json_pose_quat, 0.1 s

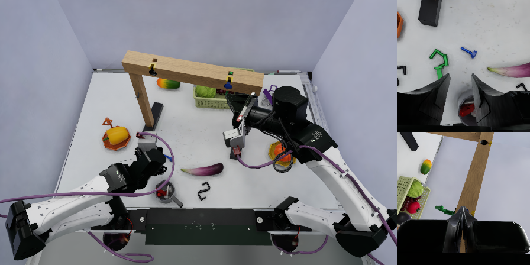R 263 -71 399, 49 83 -26, 7 26 96, 0. L 192 171 117, 79 -11 -60, -7 -99 9, 38. Camera -172 21 944, 51 -1 -86, 0 -100 1
{"right": {"position": [0.263, -0.071, 0.399], "rotation": [0.181, 0.180, 0.773, 0.581], "gripper": 0.000}, "left": {"position": [0.192, 0.171, 0.117], "rotation": [0.055, 0.895, -0.013, 0.442], "gripper": 0.038}}

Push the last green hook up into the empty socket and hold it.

{"left": {"position": [0.161, 0.202, 0.080], "rotation": [-0.002, 0.931, 0.024, 0.364]}}
